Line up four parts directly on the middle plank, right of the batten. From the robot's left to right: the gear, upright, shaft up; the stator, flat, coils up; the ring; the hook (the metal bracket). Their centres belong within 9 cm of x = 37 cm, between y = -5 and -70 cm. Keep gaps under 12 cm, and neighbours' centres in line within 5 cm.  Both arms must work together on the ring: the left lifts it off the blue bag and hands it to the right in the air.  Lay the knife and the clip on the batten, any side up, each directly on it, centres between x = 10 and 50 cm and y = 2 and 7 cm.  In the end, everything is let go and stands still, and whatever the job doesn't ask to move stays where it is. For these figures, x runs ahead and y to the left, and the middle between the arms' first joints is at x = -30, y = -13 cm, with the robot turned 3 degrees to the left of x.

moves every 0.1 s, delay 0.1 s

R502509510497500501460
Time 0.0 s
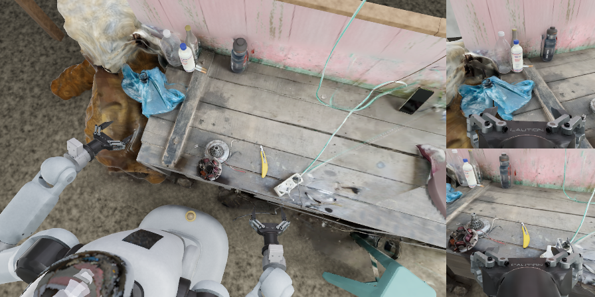C577 R544762255505560580600497495102e490728124 L400758333547555569583500444101e317713205

R504518520494500502460
R504521528493499502461e583481495
R505523528493498502480e617448488
R502532522489497502492e614447505
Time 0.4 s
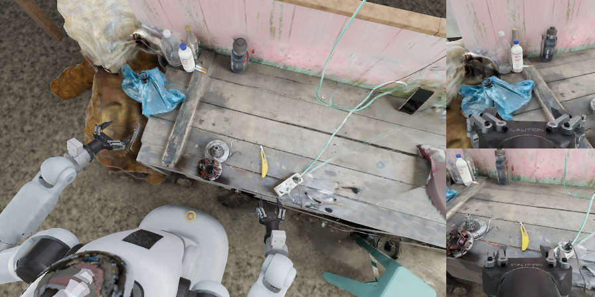C577 R547767264504565576600500495058e507727126 L400758333547555569583500444101e317713205

R503533520489498502500
R504528523490498501500
R506525526491499501500e565477543
R507525526492499501500
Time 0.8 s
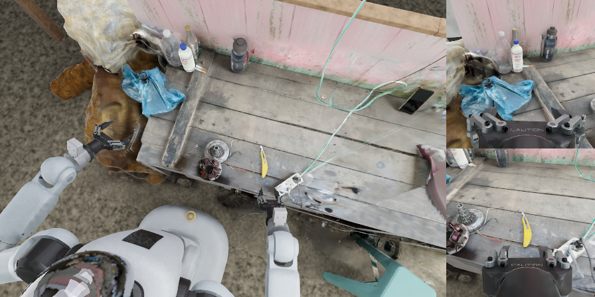C577 R548779274500575566600503497054e543712134 L400758333547555569583500444101e317713205

R508525525492499501500
R506515515495499501500e532482532
R507511514496499500500e523488528
R505516514494500501500
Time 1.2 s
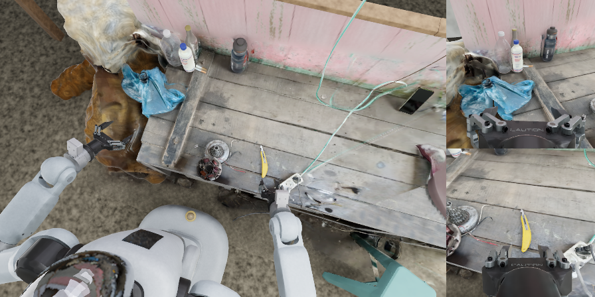C577 R549786283497580559600505498054e560706150 L400758333547555569583500444101e317713205

R506514516495500501500
R505508511
R505507508498500499500e510493516
R503509507497500500500e510492518
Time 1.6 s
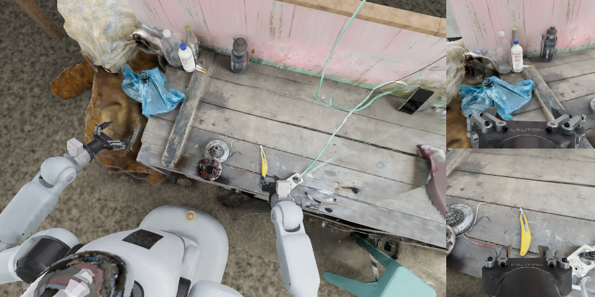C577 R550791288496584555600507498054e565706159 L400758333547555569583500444101e317713205

R505506508
R504506506498500500500
R502505505e506495512
R502504504498500500500e506493511
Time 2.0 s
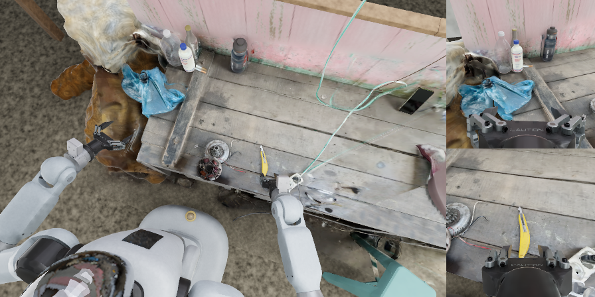C577 R551793291495585552600507498054e568705165 L400758333547555569583500444101e317713205

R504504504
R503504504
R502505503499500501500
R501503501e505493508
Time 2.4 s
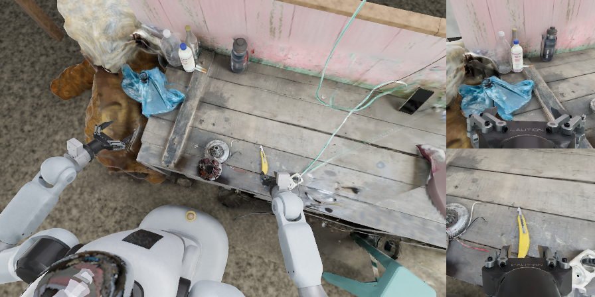C577 R552795292495586551600507498054e569704168 L400758333547555569583500444101e317713205

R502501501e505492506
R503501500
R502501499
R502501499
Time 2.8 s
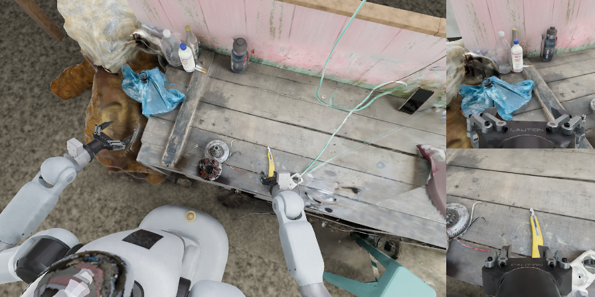C577 R551795293494586550600508498054e570702170 L400758333547555569583500444101e317713205

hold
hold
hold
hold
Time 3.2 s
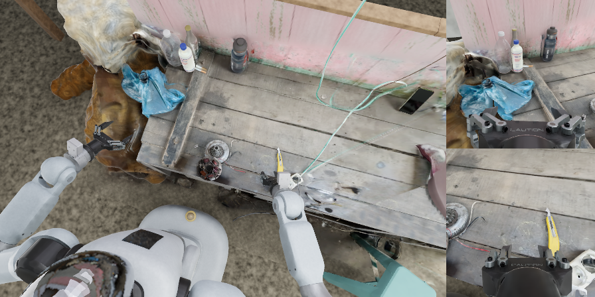C577 R552795293494586550600508498054e570702170 L400758333547555569583500444101e317713205

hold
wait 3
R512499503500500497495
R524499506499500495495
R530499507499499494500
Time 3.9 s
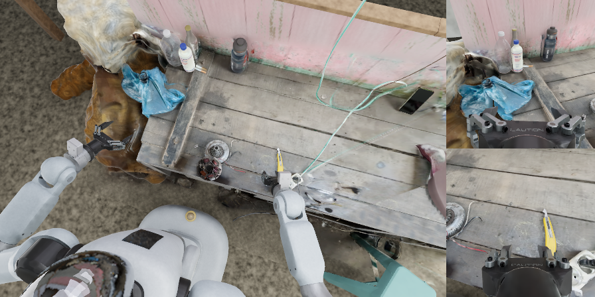C577 R555795293497587550600505498051e570702170 L400758333547555569583500444101e317713205

R531499508500499493500e506490510
R528505509500500494500e505494512
R525509512500500495500
R514519514
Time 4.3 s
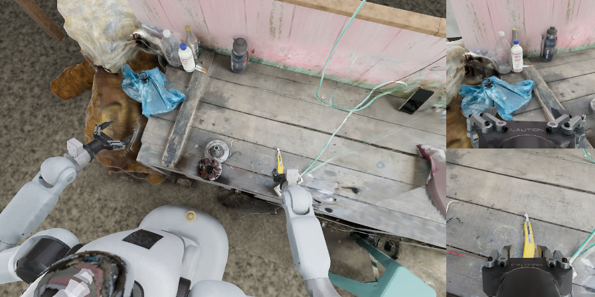C577 R567796297504587550600496499050e572701174 L400758333547555569583500444101e317713205

R505526516
R501527514e498513520
R502523513e499507519
R503518511
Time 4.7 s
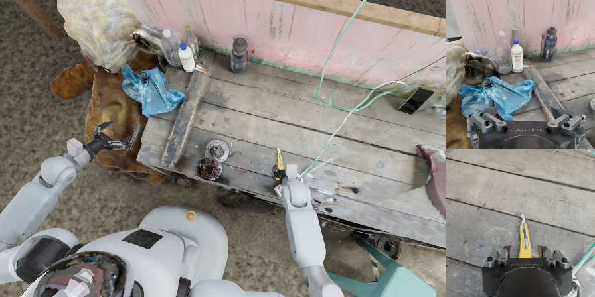C577 R570807303505587550600495499049e570707181 L400758333547555569583500444101e317713205

R500515509
R500508505500500500460
R500502502500500500460e502497504
R499500502500499500463e502496503
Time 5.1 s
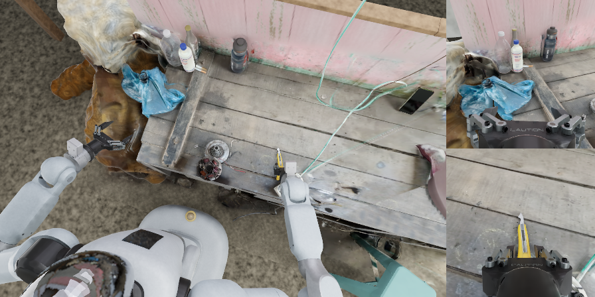C577 R570811305505587549600495499031e570709185 L400758333547555569583500444101e317713205

R500500501500499500478
R500499500500500500478
R500499500500500500478
R498488499
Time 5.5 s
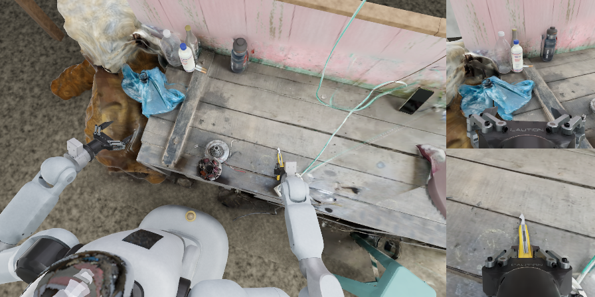C577 R570811305505587549600495499024e570708185 L400758333547555569583500444101e317713205

R498477497
R498471498
R497471497
R497482499e506484498
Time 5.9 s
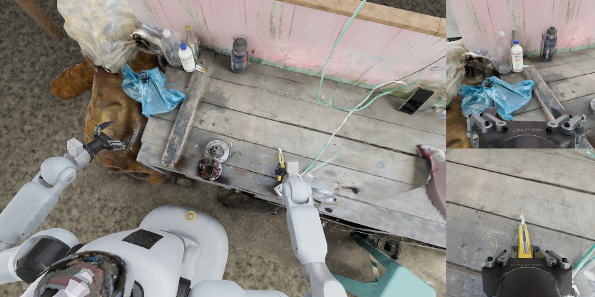C577 R570803303505587549600495499024e572704183 L400758333547555569583500444101e317713205

R498493501e504490502
hold
hold
hold
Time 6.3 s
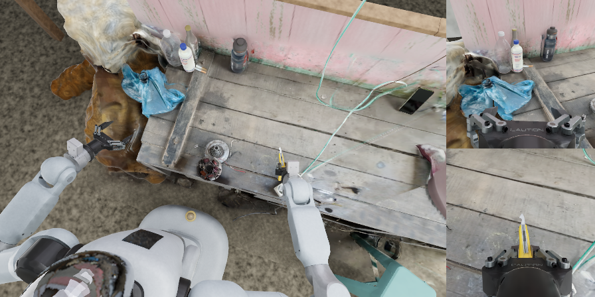C577 R569800303505587549600495499024e573701183 L400758333547555569583500444101e317713205

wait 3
R488496506
R476493511500500501490
R465490516501499503490
R467489516501500503490e500502514
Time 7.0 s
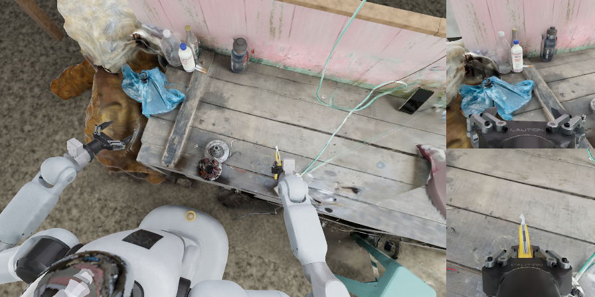C577 R563798306504587549600496499024e572702184 L400758333547555569583500444101e317713205

R468488516e502498517
R467489515501499502490
R465490515
R467491514500499502490e500499520
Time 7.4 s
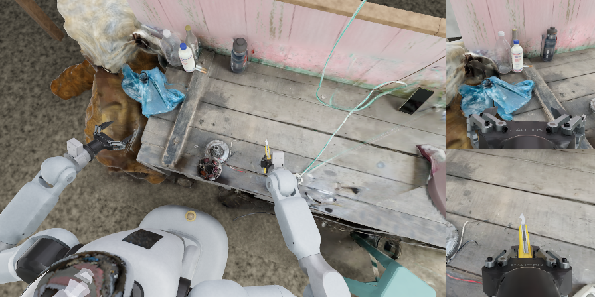C577 R551794312502587550600499498024e572703190 L400758333547555569583500444101e317713205

R466490515500499503490e500498521
R468490515
R467490515501500502490
R465490514
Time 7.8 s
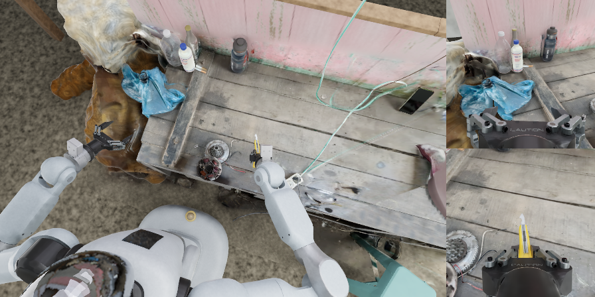C577 R538790317499587550600502498024e572704198 L400758333547555569583500444101e317713205

R467490515500499502490e497499523
R466491515500499503490e497497525
R469492516
R468493515501500502490
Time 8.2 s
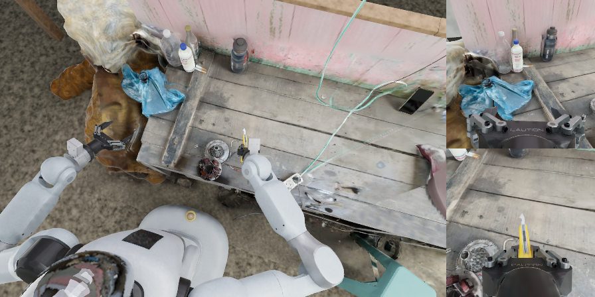C577 R525787323497587550600505498024e570706207 L400758333547555569583500444101e317713205

R466495515500499503490
R467496515500500503490e493498526
R468496517501500503490e494494528
R470498515500500502490
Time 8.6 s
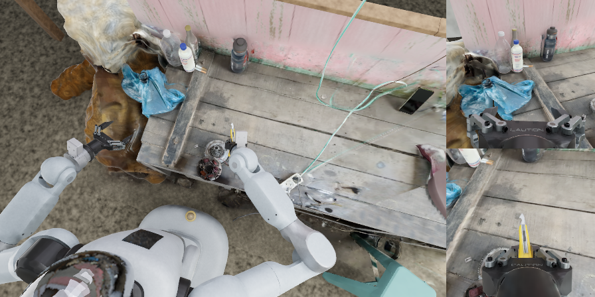C577 R510785329493586550600510498024e566708217 L400758333547555569583500444101e317713205

R470500515500500503490
R468500515500500503490
R469501515500500503490e489496527
R468500516501500503490e488493528
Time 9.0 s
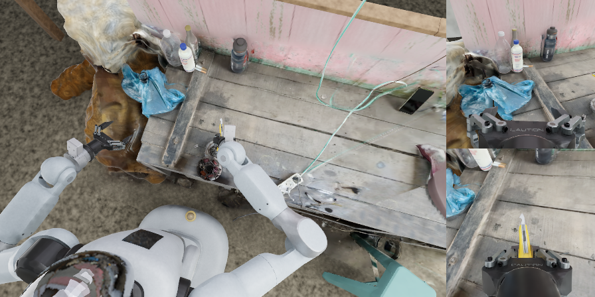C577 R497785335489586550599514498024e561709226 L400758333547555569583500444101e317713205

R471502516500500501490
R469504515500500502490
R469506516
R471509515500501501490e481501525
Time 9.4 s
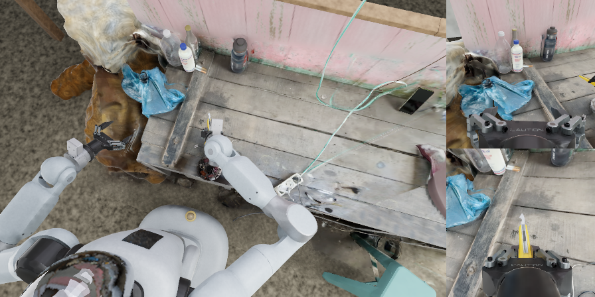C577 R484785341486585551598517498024e555709236 L400758333547555569583500444101e317713205

R470512514e480500525
R473511516500500501490
R472513516
R474515515
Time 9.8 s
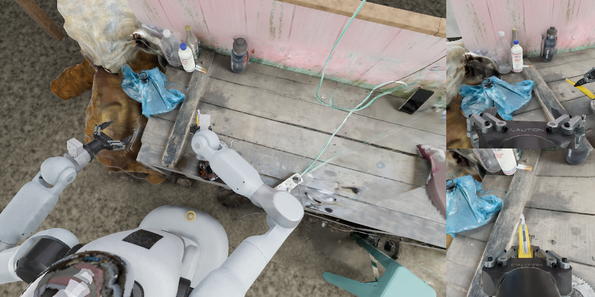C577 R472789347485585551598519497024e547711246 L400758333547555569583500444101e317713205

R472518514
R473518514
R475517513e473502518
R480515511e477500516
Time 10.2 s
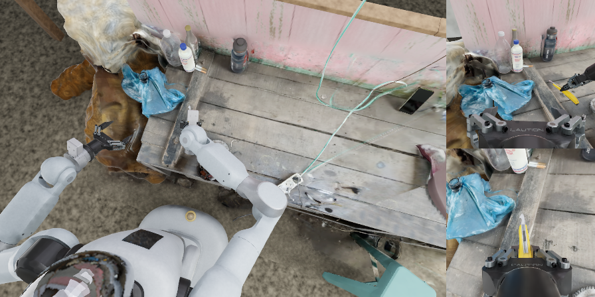C577 R460795353485585551598519497024e536714253 L400758333547555569583500444101e317713205

R487510510
R491510508
R493511506
R494511504
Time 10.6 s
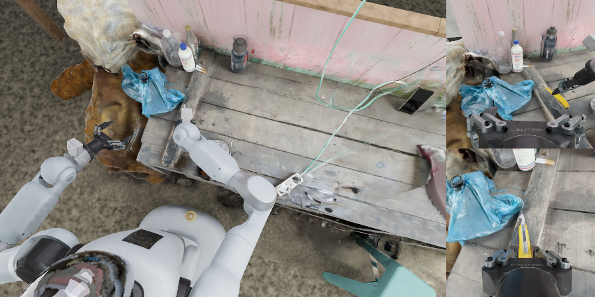C577 R454799357485585551598519497024e530715257 L400758333547555569583500444101e317713205

R496509502
R498508502
R498508501e495497504
R498508500e496497504
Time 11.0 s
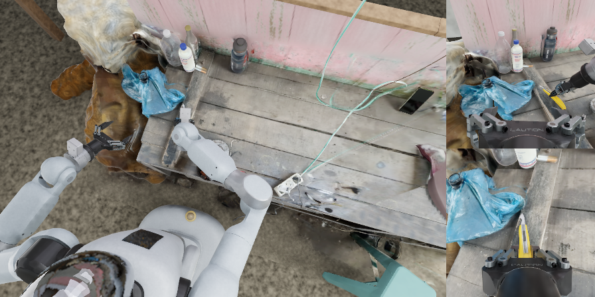C577 R453803358485585551598519497024e527715258 L400758333547555569583500444101e317713205

R499506502
R499506502
R499505501
R499504500499500500528
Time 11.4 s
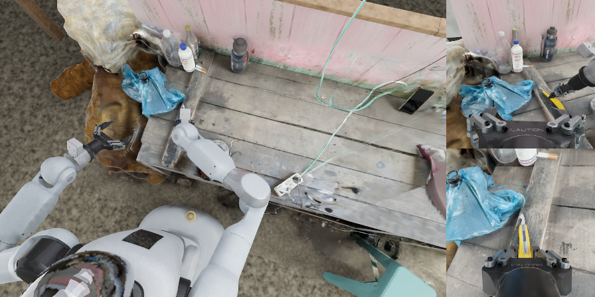C577 R452804358485585551598519497024e526715259 L400758333547555569583500444101e317713205

R499503500499500500528
R499501500500500500524
R499501500500499500508
hold
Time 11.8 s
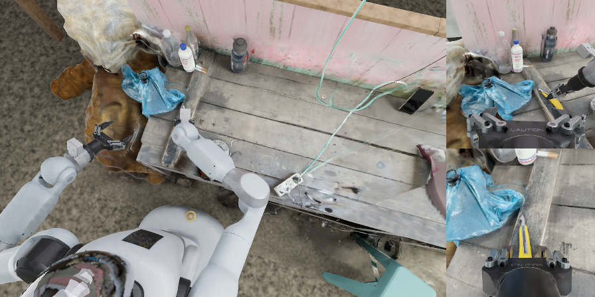C577 R452805358485585550598519497049e526715259 L400758333547555569583500444101e317713205

hold
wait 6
R502485491
R505471483
R505462477501498500540
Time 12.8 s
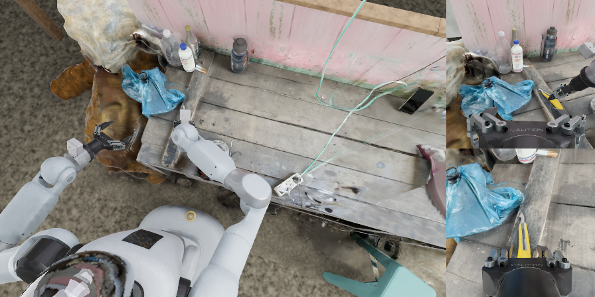C577 R454803356486586550598518497050e528714258 L400758333547555569583500444101e317713205

R504461472501497500540
R504472467500493498540
R505481467500490497521
R504491479500494498510
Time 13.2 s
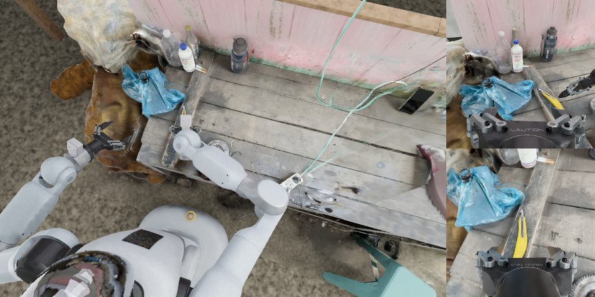C577 R457791344485586549599516503095e539710253 L400758333547555569583500444101e317713205

R505495479500494498500
R507495472500491496500
R511495466500490495500
R510494466500489496500
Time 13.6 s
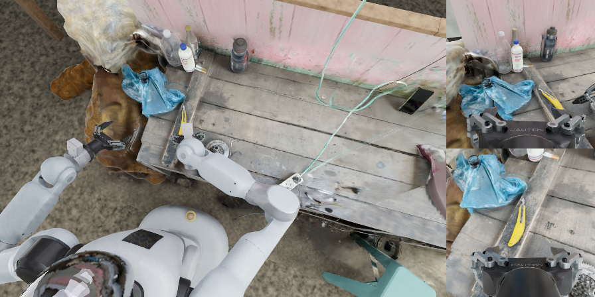C577 R460789334484587547598511514101e547706249 L400758333547555569583500444101e317713205

R511495466500489496500e522476489
R513496467500489495500e521472491
R515496468500489495500
R516498469500489495500
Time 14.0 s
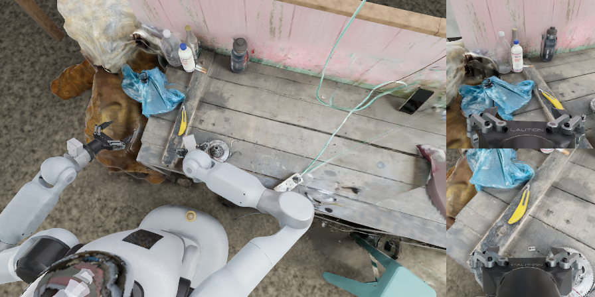C577 R465788320483588544595504530101e555698244 L400758333547555569583500444101e317713205

R517501469500489496500
R518502469500489496500e517471488
R521503471500489495500e515467490
R523502474500489494500
